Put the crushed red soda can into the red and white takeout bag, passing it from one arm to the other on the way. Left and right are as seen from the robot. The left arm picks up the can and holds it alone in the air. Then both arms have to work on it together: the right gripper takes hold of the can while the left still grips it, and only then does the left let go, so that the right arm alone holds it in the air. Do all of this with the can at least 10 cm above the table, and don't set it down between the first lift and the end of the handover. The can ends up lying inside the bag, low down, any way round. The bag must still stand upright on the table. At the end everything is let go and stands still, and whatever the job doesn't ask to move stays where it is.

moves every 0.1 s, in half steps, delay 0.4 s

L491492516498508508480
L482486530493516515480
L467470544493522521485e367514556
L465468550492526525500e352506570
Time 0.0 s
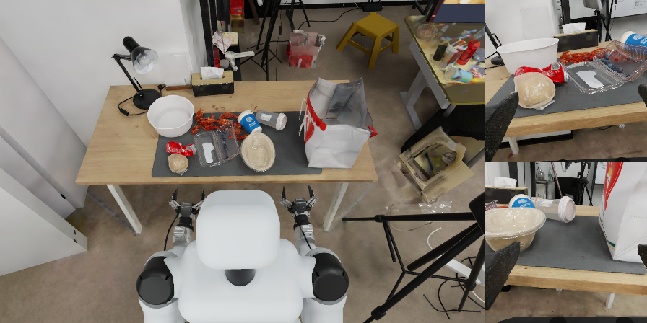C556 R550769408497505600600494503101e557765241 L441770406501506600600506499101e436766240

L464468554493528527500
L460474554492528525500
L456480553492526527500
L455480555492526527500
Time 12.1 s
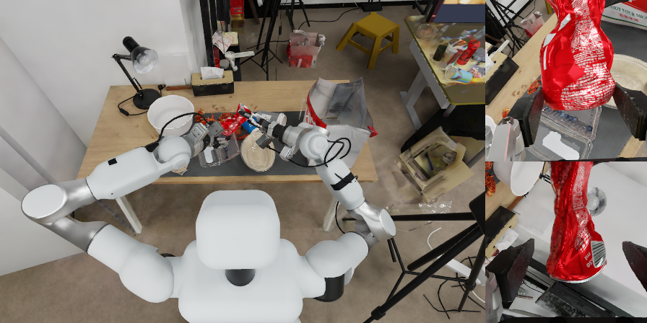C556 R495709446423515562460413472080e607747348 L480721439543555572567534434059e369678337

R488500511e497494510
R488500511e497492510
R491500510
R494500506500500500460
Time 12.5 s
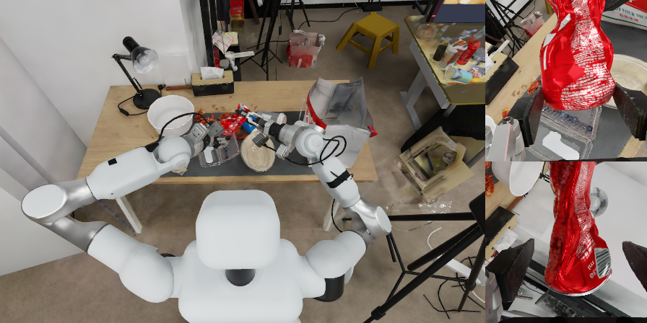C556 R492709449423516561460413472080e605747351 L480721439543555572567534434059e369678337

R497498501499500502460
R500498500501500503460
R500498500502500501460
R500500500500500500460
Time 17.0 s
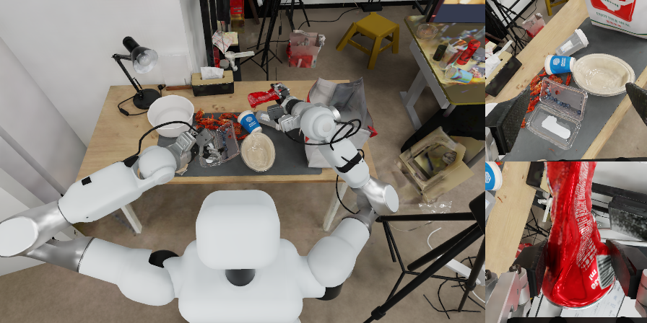C556 R526689459470538587469409529053e606724363 L474705417543555572567534434084e363671315

R574498517490520499490
R569500515490520499490
R570500518490520499490e517458486
R570500518490518499490e520454483
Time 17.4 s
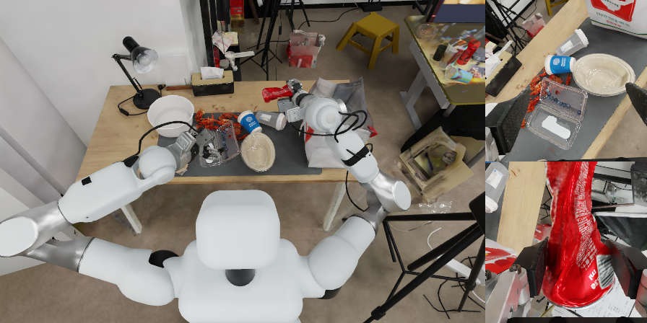C556 R540689462484545588474412541053e611715362 L474705417543555572567534434084e363671315

R576500518492520499490
R570504518491518501490
R568506517489516501490
R572506517490516499490e513462485
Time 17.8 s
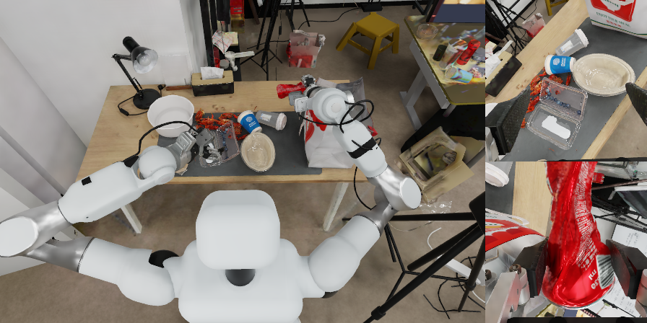C556 R554690466497552585480416551053e614707360 L474705417543555572567534434084e363671315

R570508518492516499490e514458483
R574508517492518499490
R570510518489516501490
R568514517489516501490
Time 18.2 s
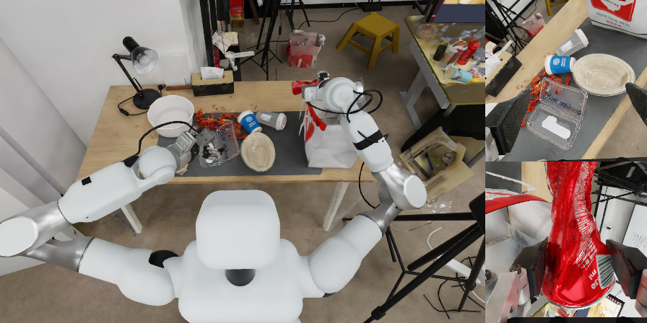C556 R568691469507558581487420559053e615702358 L474705417543555572567534434084e363671315

R565516519491514501490e502470492
R565522519489514501490e502470492
R570522516490516499490
R560532517487514500490
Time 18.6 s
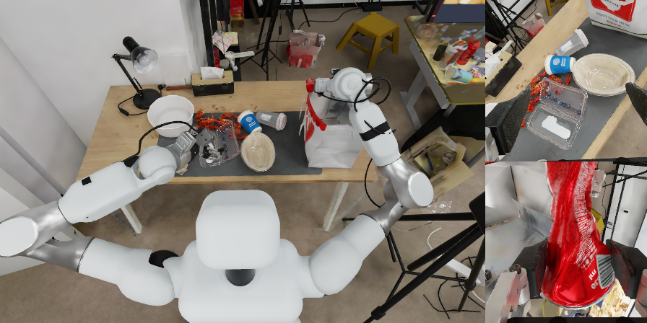C556 R583693473516564575494424565053e617696357 L474705417543555572567534434084e363671315

R553542517487512502490
R541552515486510504490e492482506
R529564513484510503490e491482508
R517566512485510501490
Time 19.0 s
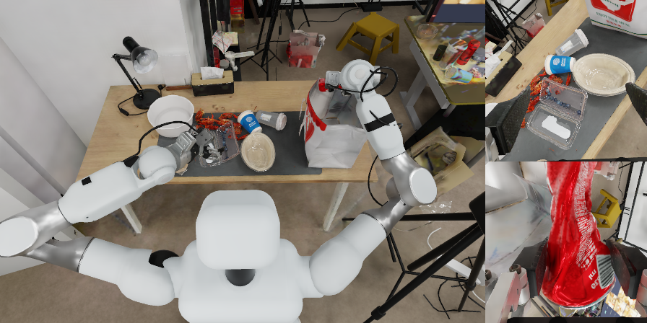C556 R596698476524569568502429571053e616692356 L474705417543555572567534434084e363671315

R505568512484508505490
R501572509484506505490
R504574508484506505490e483494515
R503576505486506506490e486494512
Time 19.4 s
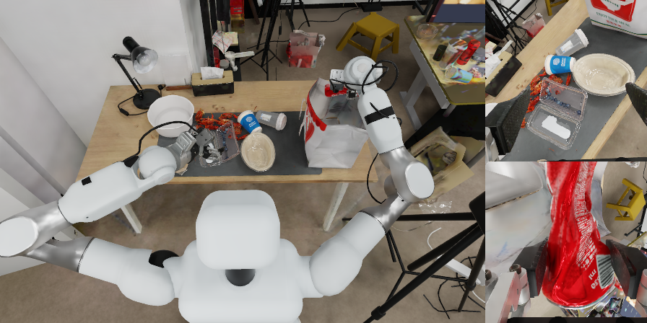C556 R604709479527576559509437577053e614690358 L474705417543555572567534434084e363671315

R509568505487506502490
R505570504488506505490
R503576505488506505490
R505576504488506505490
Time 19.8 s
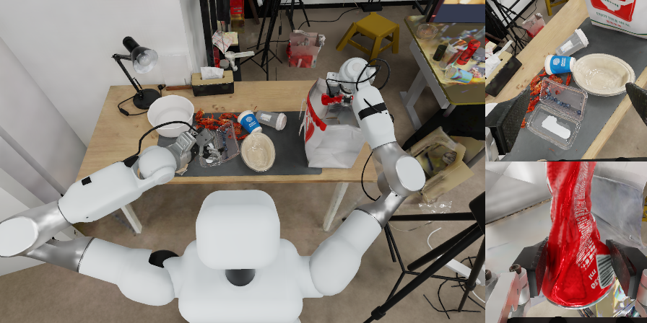C556 R604724481526583549515447583053e610690363 L474705417543555572567534434084e363671315

R501574503488504505490e486504512
R504574501489504507490e486502512
R510570501488506505490
R508572501488506505490
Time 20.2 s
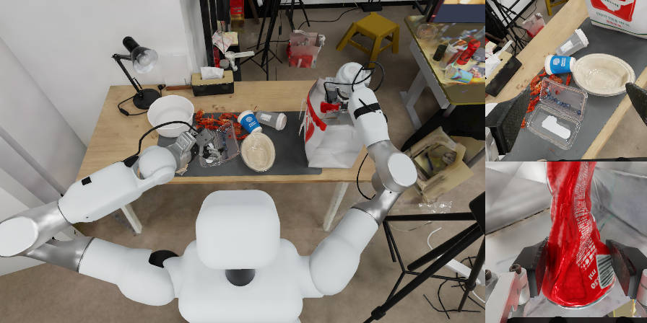C556 R605737482526588540520454587053e607692366 L474705417543555572567534434084e363671315

R502576501488504505490
R505574497489504507490
R505574497489504507490
R505568497492504506490
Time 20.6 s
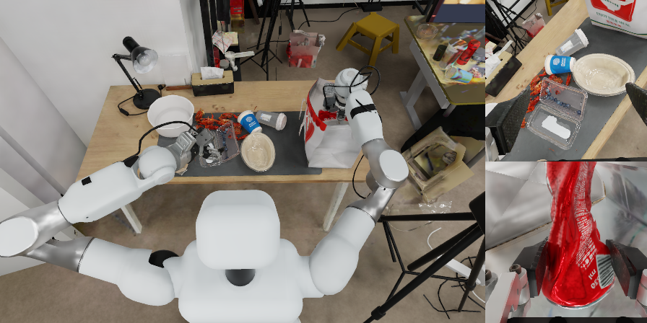C556 R605752482523592532525462589053e603694369 L474705417543555572567534434084e363671315

R501558498492502504490e481510513
R501546496494502505490e482504511
R507524498
R505520497497502501490
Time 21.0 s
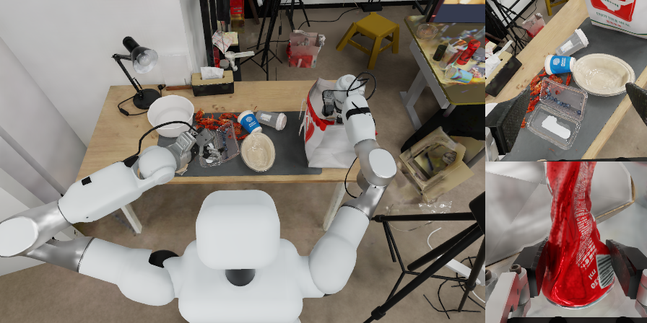C556 R606766482520595525529470591053e599699373 L474705417543555572567534434084e363671315

R501524498
R499526497497500503490
R499520497e487502508
R498516499497500501490
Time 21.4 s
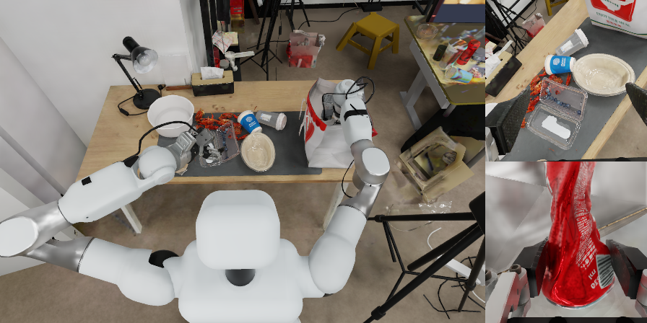C556 R607774481519596521531474591053e596700375 L474705417543555572567534434084e363671315

R502514501
R500516500497500501490
R501518498
R499512497
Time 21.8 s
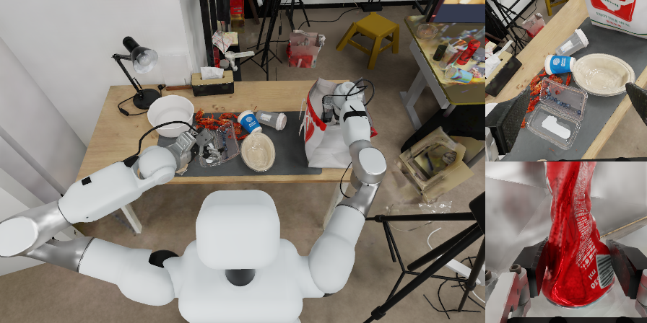C556 R607778481517597519532476592053e594702376 L474705417543555572567534434084e363671315

R498506499
hold
hold
R496502501
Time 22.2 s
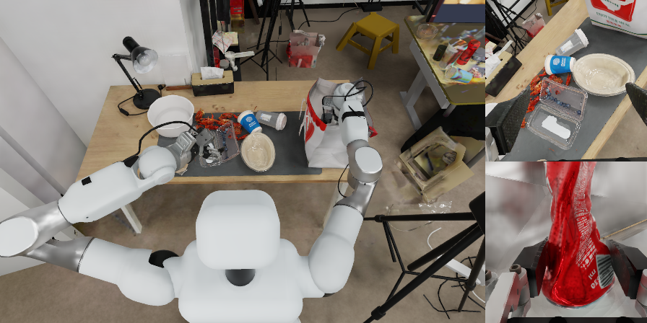C556 R607781481517597518532477592053e593702377 L474705417543555572567534434084e363671315

R496502501
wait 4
R500500500500500500532
R500500500500500500532
R500500500500500500527
R500500500500500500509
hold
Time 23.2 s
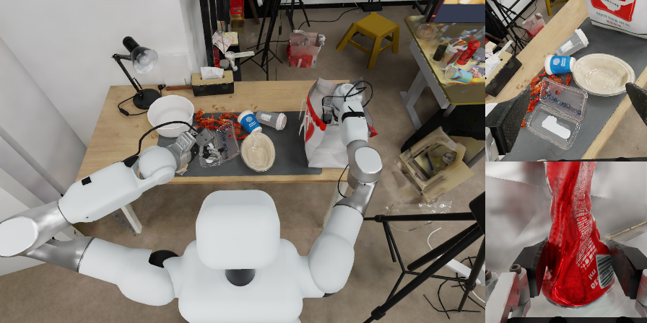C556 R607781481517597518532477592055e593703377 L474705417543555572567534434084e363671315

hold
hold
hold
R499470504503500499500
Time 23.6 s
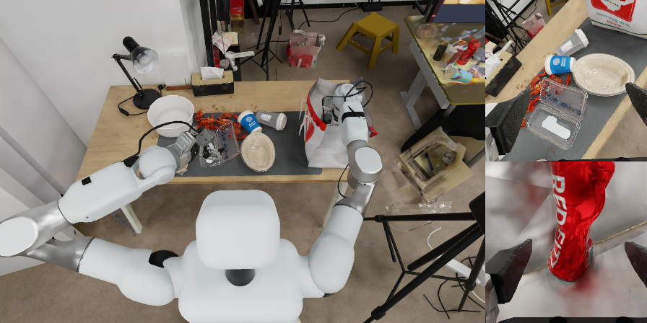C556 R607781481517597518532477592084e593703377 L474705417543555572567534434084e363671315

R496440507508498496500
R497406510513496493500
R496394507513494492500
R492390504516492490500
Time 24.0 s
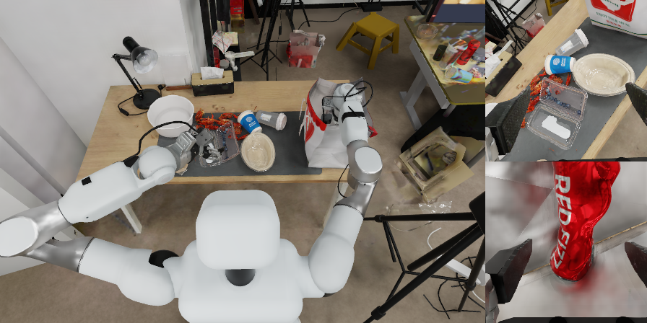C556 R607781481517597518531477592084e593702376 L474705417543555572567534434084e363671315

R491390501516492490500
R494390498516492490500
R494390498518492491500
R495392494517492493500e528448465
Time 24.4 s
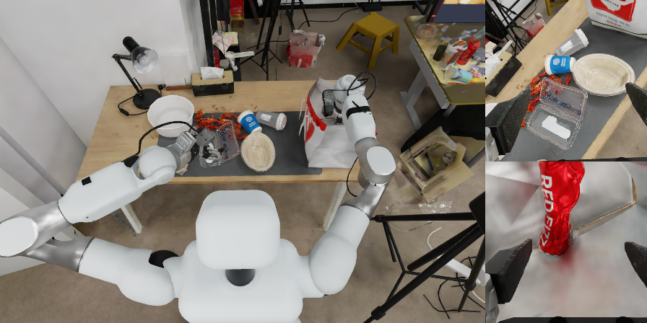C556 R606763482520594527528468591084e599695372 L474705417543555572567534434084e363671315

R495392494517492493500e522446465
R500388494518492491500
R499390491519492491500
R498392487521492492500
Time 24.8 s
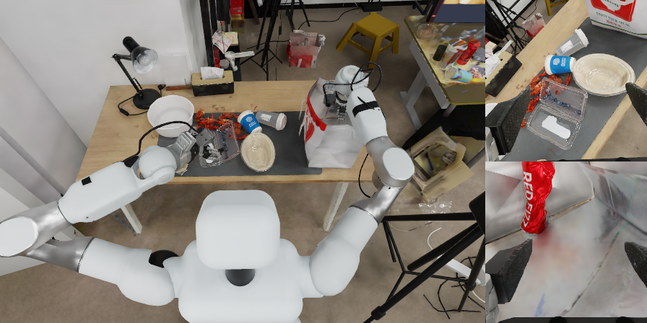C556 R604741482524589539520456588084e606687365 L474705417543555572567534434084e363671315

R497392484523490493500
R497432491514494494500
R499476496
hold
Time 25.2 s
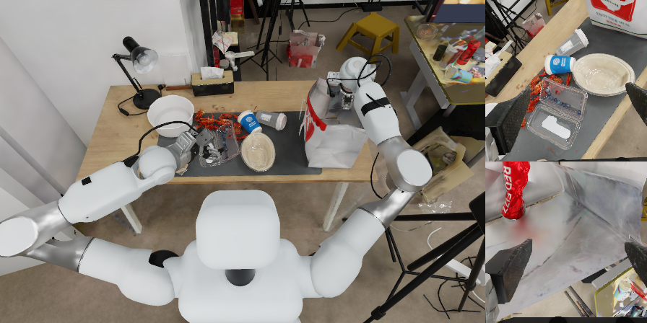C556 R604719481526582551513445582084e611679358 L474705417543555572567534434084e363671315

hold
hold
hold
hold
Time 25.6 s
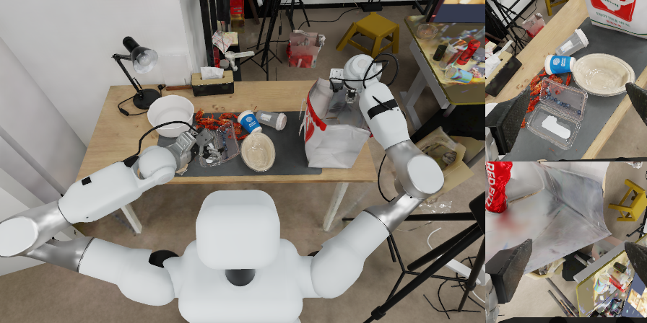C556 R603708479526576559508438578084e615676353 L474705417543555572567534434084e363671315

hold
hold
hold
hold
hold
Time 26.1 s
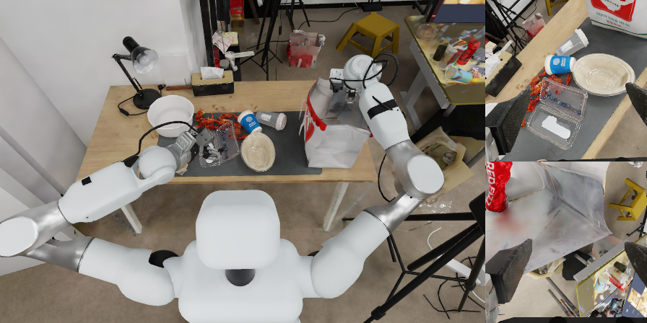C556 R603708479527576559508438578084e615676353 L474705417543555572567534434084e363671315

hold
hold
hold
hold
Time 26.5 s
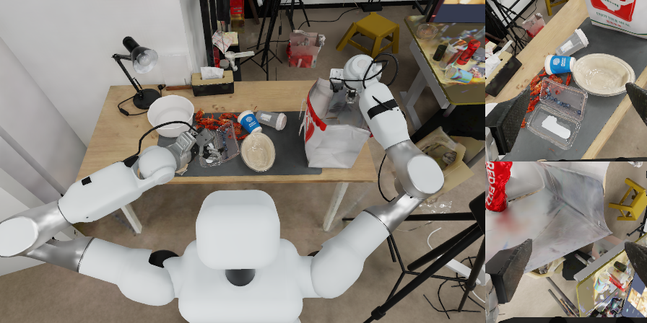C556 R604708479527576559508438578084e615676353 L474705417543555572567534434084e363671315

hold
hold
hold
hold
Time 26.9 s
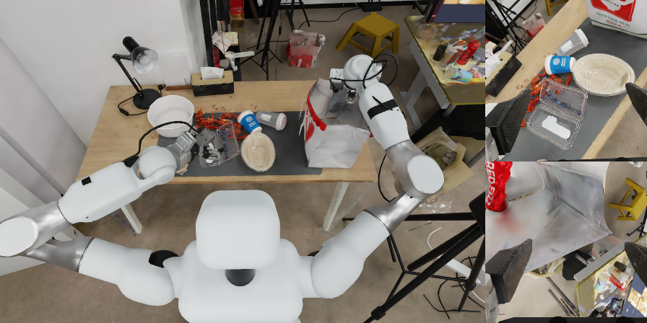C556 R604708479527576559508438578084e615676353 L474705417543555572567534434084e363671315

done
